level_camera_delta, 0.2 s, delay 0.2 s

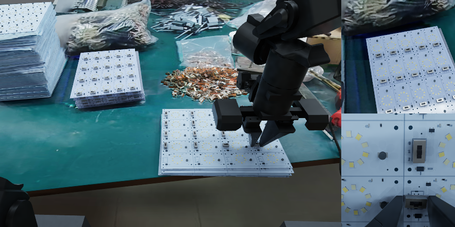R 170 333 296, 0 100 0, 100 0 1, 15. L -205 94 454, 2 65 76, 100 0 -2, 86. Camera 364, 0 66 75, 100 0 0

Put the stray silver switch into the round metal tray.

R502481502500506500511 L500500500
